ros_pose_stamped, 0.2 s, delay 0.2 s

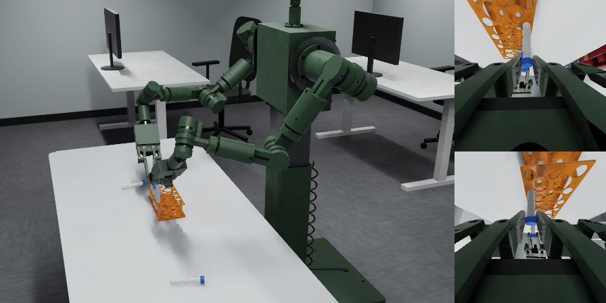R 593 -52 115, 7 79 -61, -100 7 -2, 20. L 592 79 136, 9 -80 -59, 99 10 1, 20. Base. Camera 900 1808 883, -29 -89 -34, -95 31 0
right_pose: {position: {x: 0.5926, y: -0.0522, z: 0.1153}, orientation: {x: -0.614, y: 0.655, z: 0.292, w: 0.328}}
right_gripper: {position: 0.0201}
left_pose: {position: {x: 0.5925, y: 0.0794, z: 0.1361}, orientation: {x: 0.599, y: 0.662, z: -0.300, w: 0.338}}
left_gripper: {position: 0.0202}
base: {forward: 0.0000, left: 0.0000, turn_left: 0.000}

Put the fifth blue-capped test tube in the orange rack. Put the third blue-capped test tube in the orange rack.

right_pose: {position: {x: 0.5925, y: -0.0524, z: 0.0985}, orientation: {x: -0.614, y: 0.656, z: 0.293, w: 0.328}}
right_gripper: {position: 0.0109}
left_pose: {position: {x: 0.5914, y: 0.0797, z: 0.1080}, orientation: {x: 0.600, y: 0.660, z: -0.301, w: 0.336}}
left_gripper: {position: 0.0132}
